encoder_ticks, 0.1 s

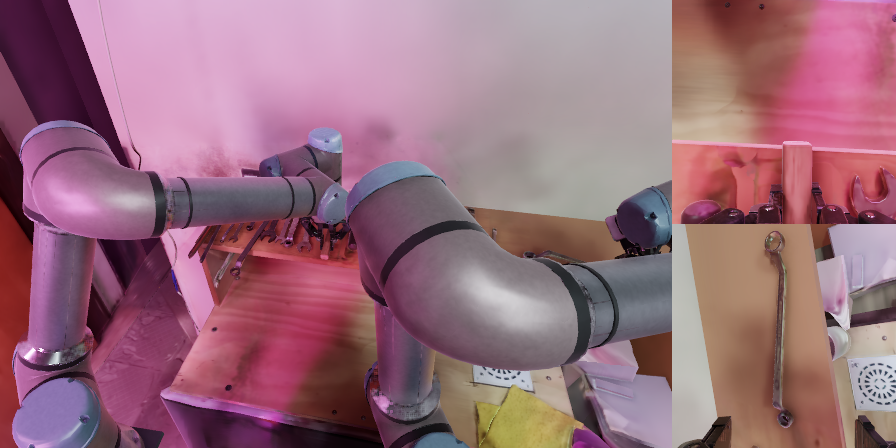R joints 24 -96 104 -113 -62 -139, 442 -661 494, 53 0 -85, -83 21 -52, 88. L joints 46 -65 86 -110 -91 -44, 550 -43 304, -2 0 -100, 0 100 0, 22. Camera -237 -186 1029, 76 12 -63, 15 -99 0
2323,959,3228,766,1347,464,88,2570,1307,3029,798,1015,1552,22

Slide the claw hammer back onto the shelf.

2323,959,3228,766,1347,464,88,2580,1326,3007,804,1016,1564,0
